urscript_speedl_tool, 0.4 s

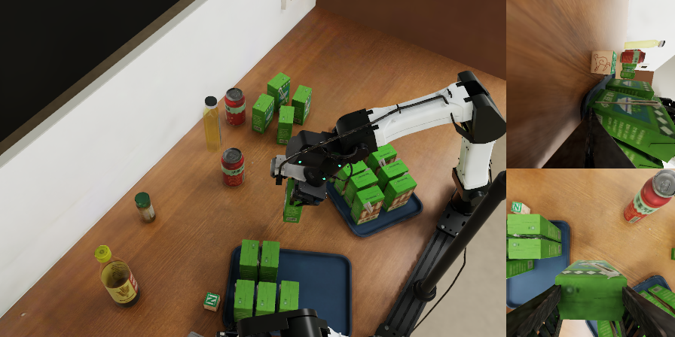R 97 937 592, -41 91 5, 11 -1 99, 55. L -42 1082 326, 6 46 89, 5 -89 45, 0. Camera 1101, 0 82 58, 100 0 0

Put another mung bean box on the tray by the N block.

speedl(in_tool([-0.060, -0.236, 0.036, 0.05, -0.04, -0.09]), a=5) # right
rq_move(170) # right
speedl(in_tool([0.000, 0.000, 0.000, 0.00, 0.00, 0.00]), a=5) # left
rq_move(255) # left
